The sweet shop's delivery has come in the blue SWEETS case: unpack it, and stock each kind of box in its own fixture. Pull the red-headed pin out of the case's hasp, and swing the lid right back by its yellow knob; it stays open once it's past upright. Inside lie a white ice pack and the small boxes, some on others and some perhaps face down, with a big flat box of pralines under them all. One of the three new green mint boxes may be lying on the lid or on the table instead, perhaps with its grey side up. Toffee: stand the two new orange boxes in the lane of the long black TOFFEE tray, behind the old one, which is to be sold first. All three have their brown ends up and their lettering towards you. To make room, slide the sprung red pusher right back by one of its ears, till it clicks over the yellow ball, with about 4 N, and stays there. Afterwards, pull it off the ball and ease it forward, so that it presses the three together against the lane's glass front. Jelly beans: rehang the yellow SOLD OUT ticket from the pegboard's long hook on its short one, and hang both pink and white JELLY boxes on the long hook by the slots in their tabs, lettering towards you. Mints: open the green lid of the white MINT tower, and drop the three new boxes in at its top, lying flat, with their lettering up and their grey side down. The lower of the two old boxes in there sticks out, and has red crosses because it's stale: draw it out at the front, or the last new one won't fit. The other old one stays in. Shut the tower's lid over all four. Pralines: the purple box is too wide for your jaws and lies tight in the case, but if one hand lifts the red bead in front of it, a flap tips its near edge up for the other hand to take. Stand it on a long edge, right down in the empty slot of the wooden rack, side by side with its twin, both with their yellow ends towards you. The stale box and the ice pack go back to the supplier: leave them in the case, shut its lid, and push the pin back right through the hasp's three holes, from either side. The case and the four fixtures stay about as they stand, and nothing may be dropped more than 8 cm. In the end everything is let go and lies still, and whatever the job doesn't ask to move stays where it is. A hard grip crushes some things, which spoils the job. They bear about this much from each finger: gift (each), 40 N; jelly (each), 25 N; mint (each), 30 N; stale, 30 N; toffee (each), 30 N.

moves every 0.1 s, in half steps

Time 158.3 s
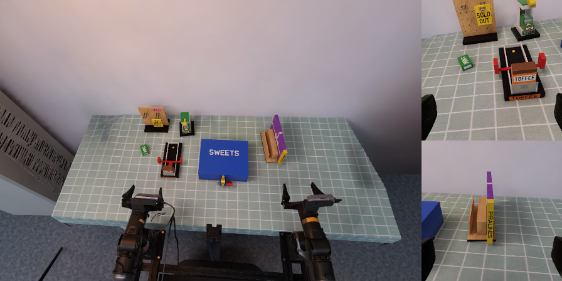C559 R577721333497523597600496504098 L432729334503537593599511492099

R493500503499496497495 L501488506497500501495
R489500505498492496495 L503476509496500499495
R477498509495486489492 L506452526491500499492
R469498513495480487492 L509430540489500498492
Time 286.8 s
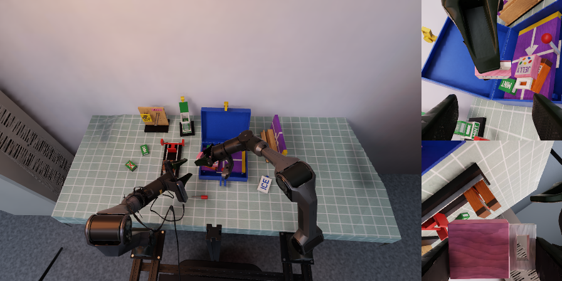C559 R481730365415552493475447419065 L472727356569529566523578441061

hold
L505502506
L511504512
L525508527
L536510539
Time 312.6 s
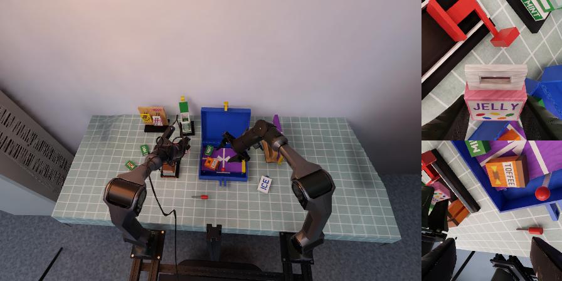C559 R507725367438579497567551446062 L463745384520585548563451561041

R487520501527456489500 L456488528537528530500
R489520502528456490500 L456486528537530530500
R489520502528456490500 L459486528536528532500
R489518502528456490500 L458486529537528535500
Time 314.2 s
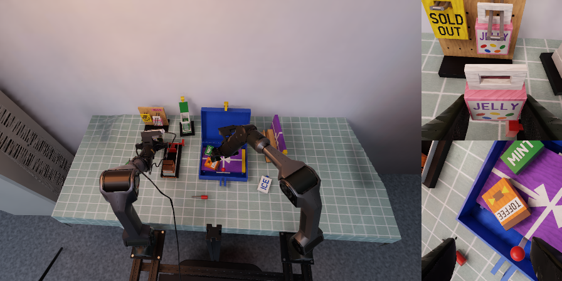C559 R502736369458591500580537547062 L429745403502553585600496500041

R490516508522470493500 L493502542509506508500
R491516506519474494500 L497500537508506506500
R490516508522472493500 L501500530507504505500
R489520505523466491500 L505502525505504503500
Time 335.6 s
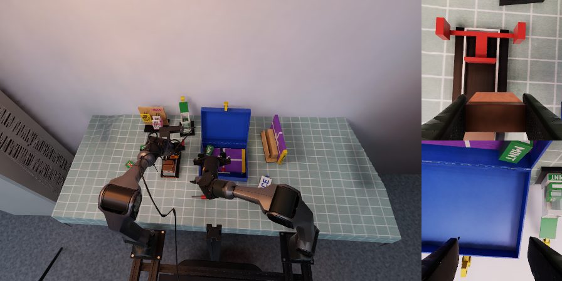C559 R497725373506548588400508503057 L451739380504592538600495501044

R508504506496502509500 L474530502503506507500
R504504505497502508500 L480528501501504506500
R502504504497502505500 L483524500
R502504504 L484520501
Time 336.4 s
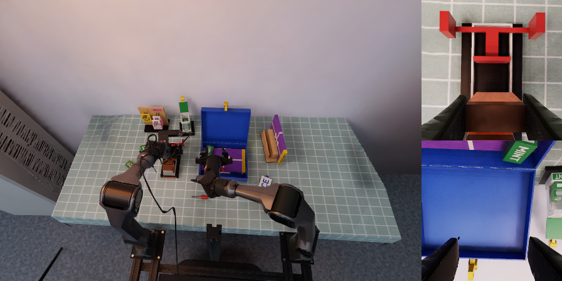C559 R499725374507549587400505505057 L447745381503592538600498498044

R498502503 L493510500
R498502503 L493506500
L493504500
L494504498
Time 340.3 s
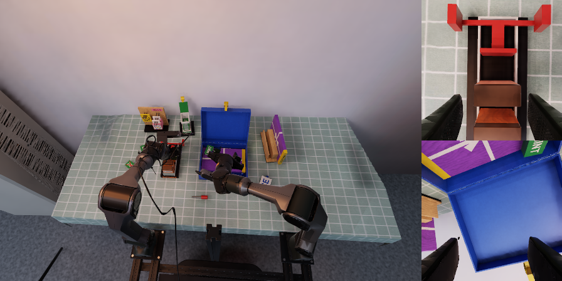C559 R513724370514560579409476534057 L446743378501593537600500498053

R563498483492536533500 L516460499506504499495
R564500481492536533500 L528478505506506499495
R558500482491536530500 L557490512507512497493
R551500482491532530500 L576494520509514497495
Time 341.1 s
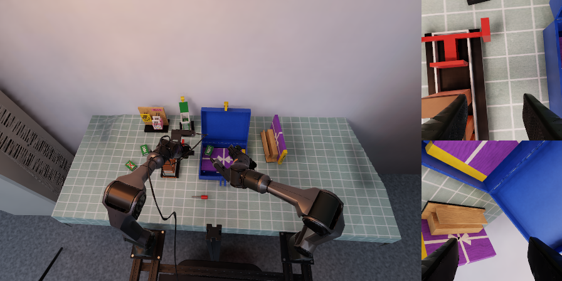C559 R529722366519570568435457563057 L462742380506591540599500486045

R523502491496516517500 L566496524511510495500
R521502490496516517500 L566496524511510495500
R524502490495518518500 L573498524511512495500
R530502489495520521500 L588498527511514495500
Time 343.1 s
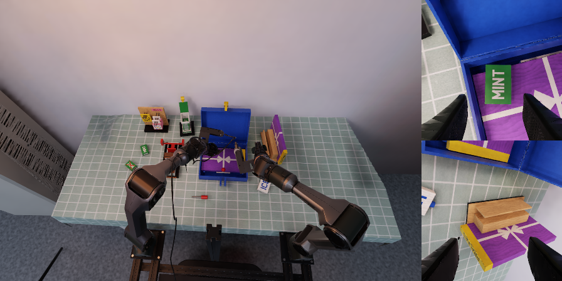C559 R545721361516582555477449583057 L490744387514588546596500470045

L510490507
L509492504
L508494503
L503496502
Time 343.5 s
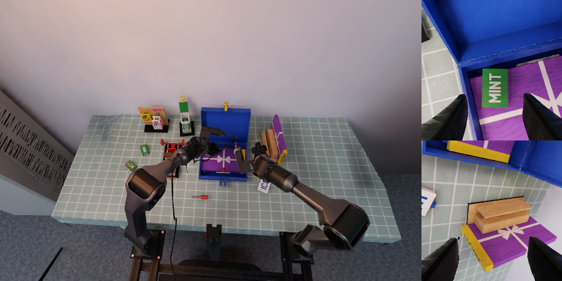C559 R545721361516582555477449583057 L491744387516587547595499470045

hold
hold
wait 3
L501508506
L502514508
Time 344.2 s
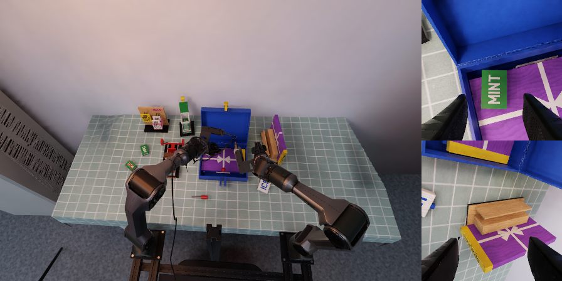C559 R545721361515582555477449583057 L491744388516587548595499470045

L505532518
L505546525
L504556529
L503560531
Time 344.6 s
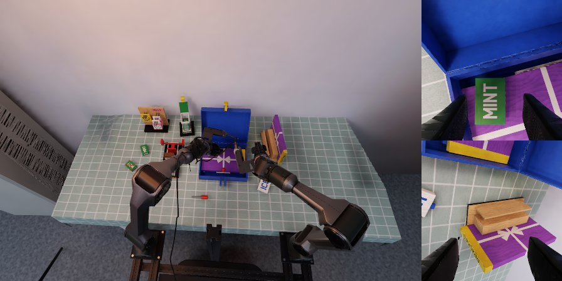C559 R545721361515582555477449583057 L493751391516587547595499469045

L501550527
L499540523
L497526515
L495516511
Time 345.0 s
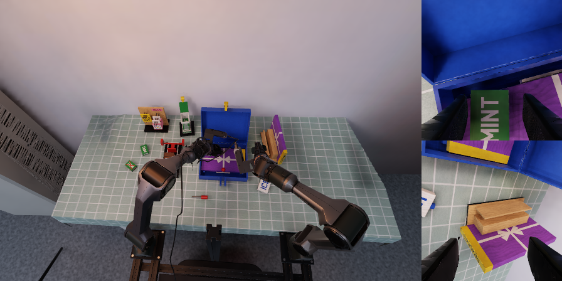C559 R545721361515582555477449583057 L494757393516587547595499469045

L493508507
L494504505
L492504504
L492504504
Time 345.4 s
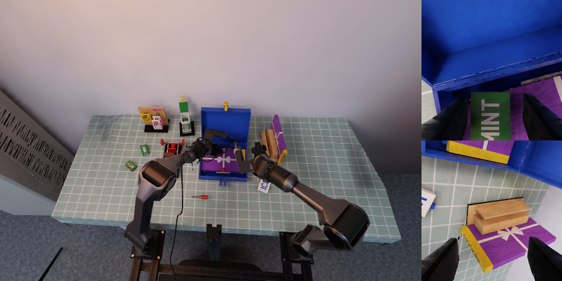C559 R545721361515582555477449583057 L494758394516587547595499469045

L493502503500500500495
L496502502500500500495
L498502499500500500492
L499502497500502500492
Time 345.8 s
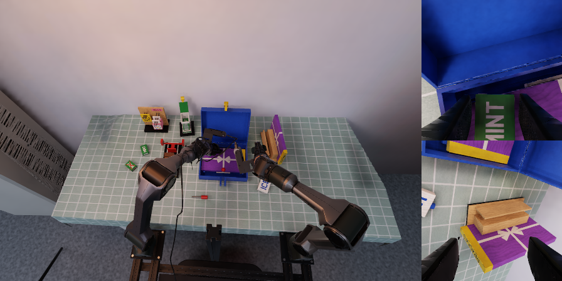C559 R545721361515582555477449583057 L494758395516586548595499470036

L499502497500502500492
L499502497499502502492
L498502496499500502494
L498502496497500501495
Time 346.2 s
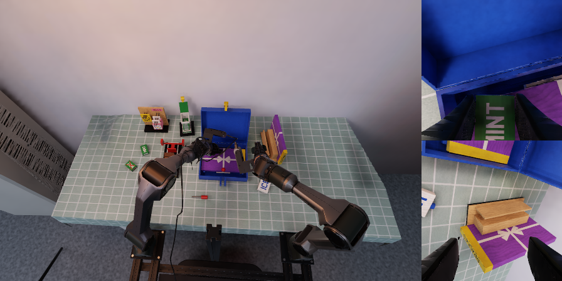C559 R545721361515582555477449583057 L494758395517586548595499469031

L498502496497500501495
L499502497499500502506
hold
L497494498
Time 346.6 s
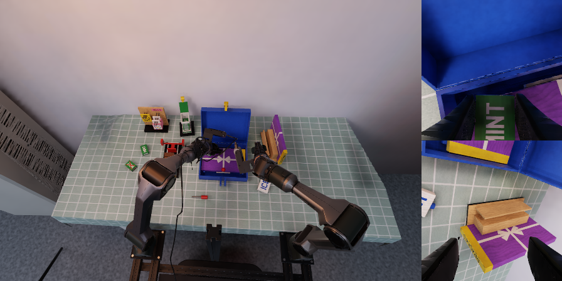C559 R545721361515582555477449583057 L494758395517586548595499469031

L497486498
L497462498
L498436499
L503426502
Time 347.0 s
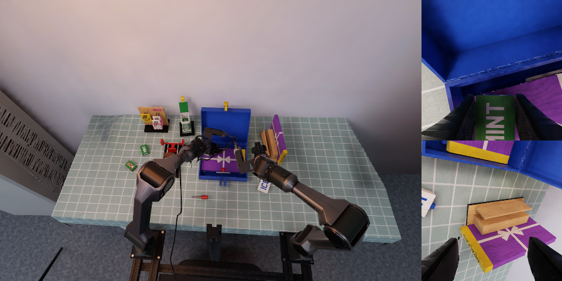C559 R545721361515582555477449583057 L492754394515588546595500469031

L507426505
L507450505
L505470503
L504480505
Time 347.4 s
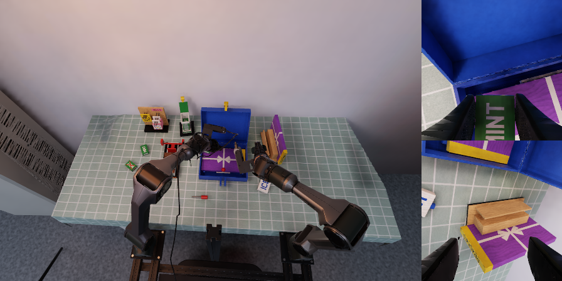C559 R545721361515582555477449583057 L493748394515587546595500469031

L505482506
L505482506
L505482506
L505484506
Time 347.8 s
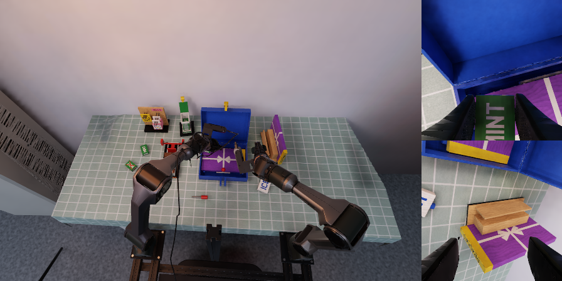C559 R545721361515582555477449583057 L493748394515587547595500469031

L502490504
L502496501
hold
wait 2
L491492506
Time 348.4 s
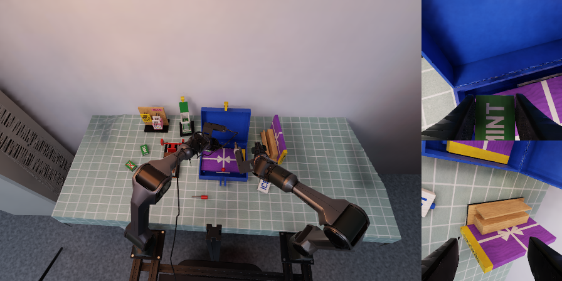C559 R545721361515582555477449583057 L493746394516587547595499469031

L480484511500496500500
L455462523500492500500
L437444532500490500500
L416428542501486498500
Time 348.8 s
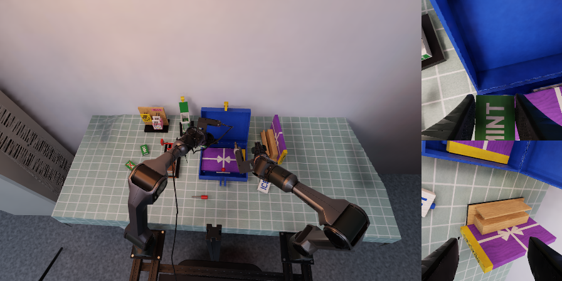C559 R545721361515582555477449583057 L486740398514586548596499473031

L405420546502482501500
L414430548502480501500
L424444547500480500500
L435456545500480500500
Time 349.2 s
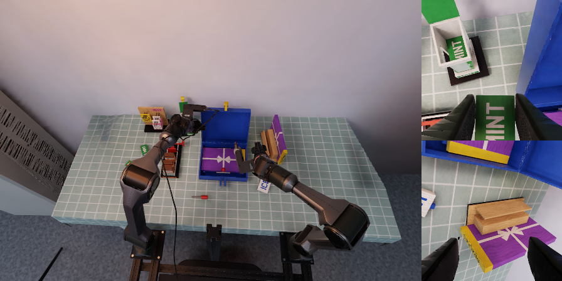C559 R545721361515582555477449583057 L472727407509585552599499484031

L458476529497486501500
L463494540497484501500
L464504556497480501500
L462506566497476501500
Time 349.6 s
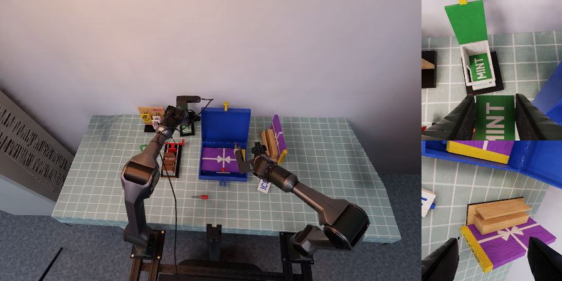C559 R545721361515582555477449583057 L467723415505585553600498493031

L467520569499474502500
L475530565499476502500
L483536556499480502500
L487532544499484502500
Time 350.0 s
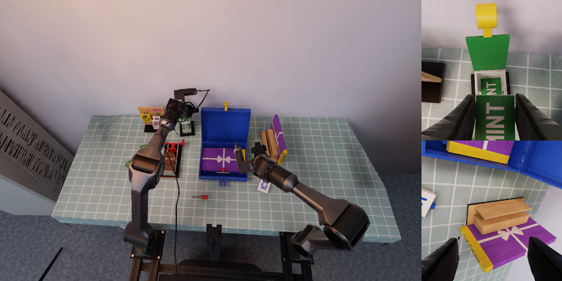C559 R545721361515582555477449583057 L464727425499585553600498505031

L489530534499488502500
L492528526499492502500
L494528520498494503500
L496528517498494503500
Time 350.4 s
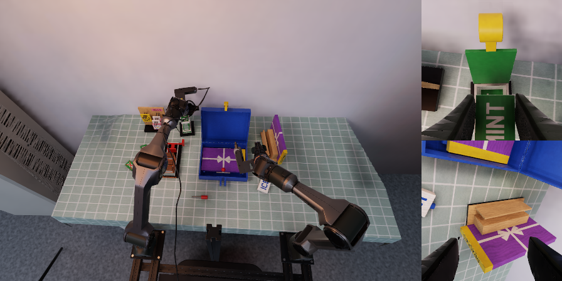C559 R545721361515582555477449583057 L464730429498585553600497508031

L495526514499494502500
L495522511
L497522508
L498522506
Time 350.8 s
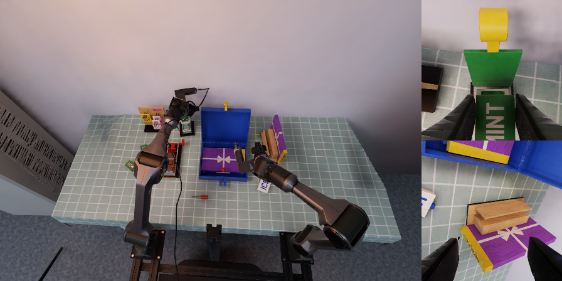C559 R545721361515582555477449583057 L463733430497586552599498510031

L498518506
L498514506
L498514506
L498514503
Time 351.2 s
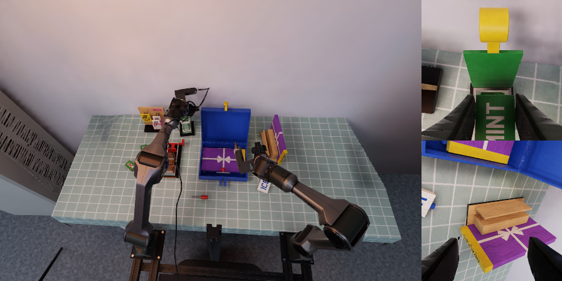C559 R545721361515582555477449583057 L463733430497585552599498511031

L498514503
L499512504
L498510503
L499508502
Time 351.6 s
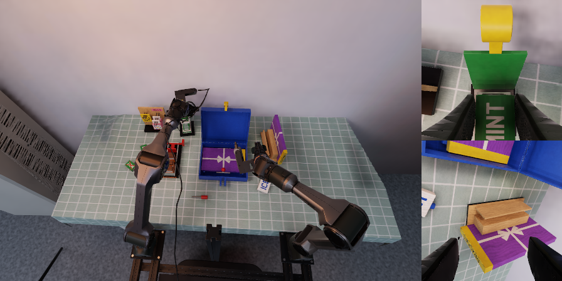C559 R545721361515582555477449583057 L463735431496585552599498511031

hold
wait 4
L500504500
L500508500
L500510500
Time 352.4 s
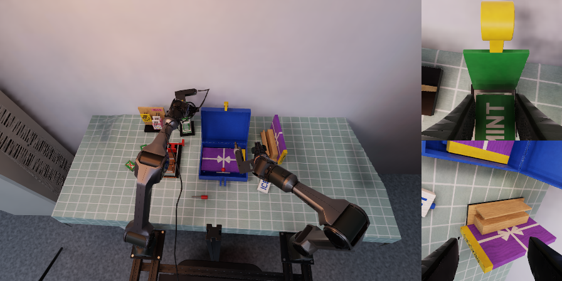C559 R545721361515582555477449583057 L463735431496585552599498511031

L500512500
L500514500
L500510500
L500508500
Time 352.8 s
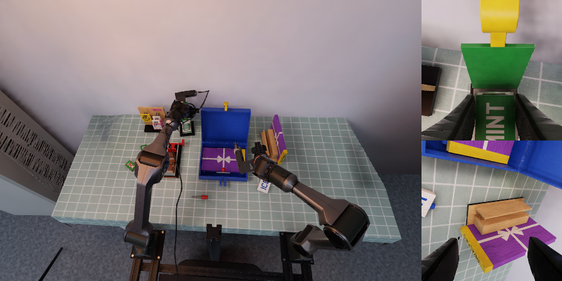C559 R545721361515582555477449583057 L463737431496585552599498511031

hold
hold
hold
hold
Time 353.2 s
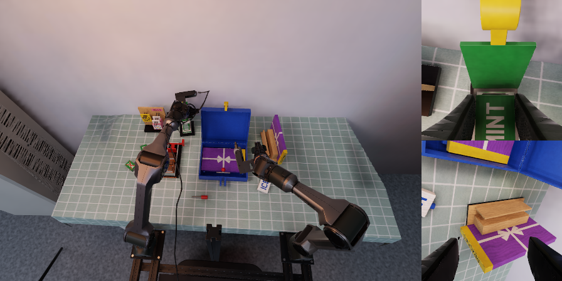C559 R545721361515582555477449583057 L463738431496585552599498511031

L500498500502500501514
L500498500502500501513
L500498500500500500508
hold
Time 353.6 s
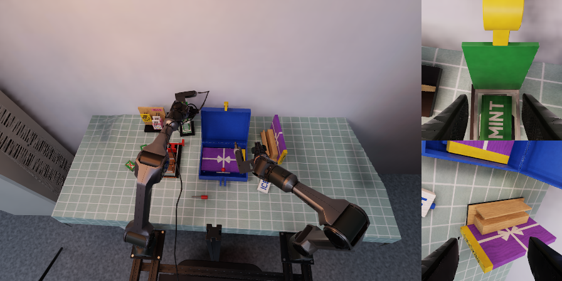C559 R545721361515582555477449583057 L462738431495585553599499511043

hold
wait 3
L501492498
L501486496
L499470484
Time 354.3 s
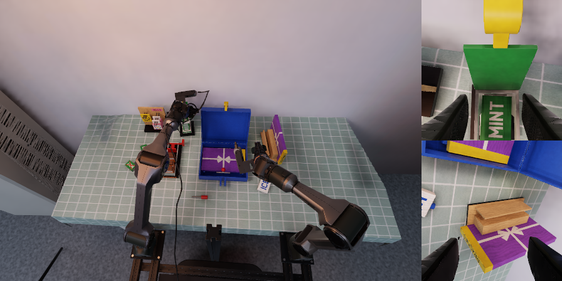C559 R545721361515582555477449583057 L462737431495585553599499512043

L497454476
L481456460500496500505
L464468446497492501505
L449502441496488499500
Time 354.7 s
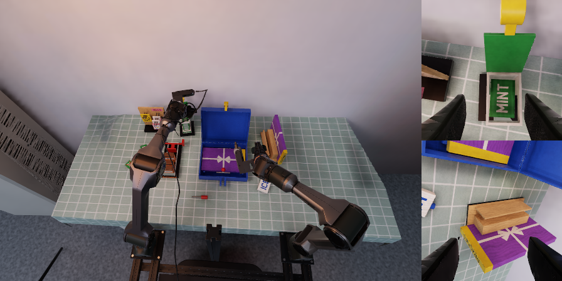C559 R545721361515582555477449583057 L460730424494585552599499513047

L439522444498486499500
L433532449500486500500
L432536454502488501500
L433536456503488499500
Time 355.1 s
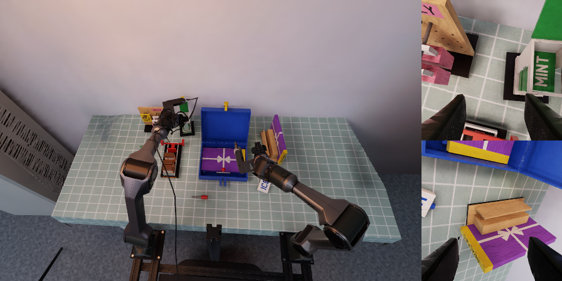C559 R545721361515582555477449583057 L449735415490586549598499520047

L433536456503488499500
L451526469503492499500
L451524469503492499500
L447526464503494499500
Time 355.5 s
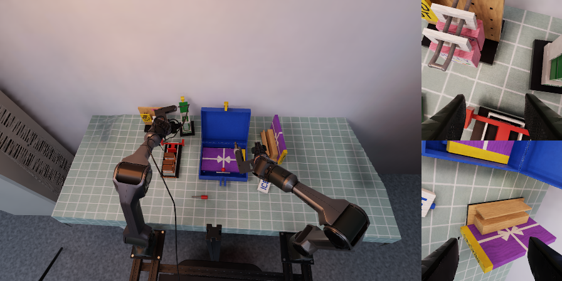C559 R545721361515582555477449583057 L441740408488586549597499525047

L436532456503492499500
L449526468500494500500
L451524466500492500500
L445522460502492501500
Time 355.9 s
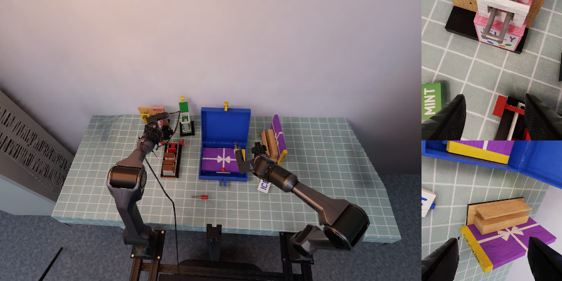C559 R545721361515582555477449583057 L433744403486587548596499528047

L438524453502492501500
L450520463502494501500
L457514468501496498500
L462510471501496498500
